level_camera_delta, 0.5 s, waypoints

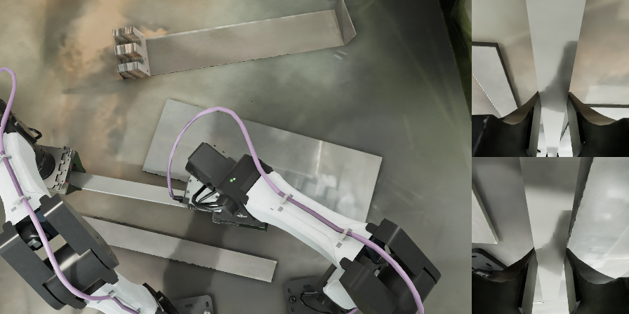R 49 968 160, 1 100 3, 18 -3 98, 29. L -314 972 227, 3 100 2, 18 -3 98, 29. Camera 1027, 0 96 27, 100 0 0

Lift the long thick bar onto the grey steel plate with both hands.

R464524476497504502471 L460507490502505504471
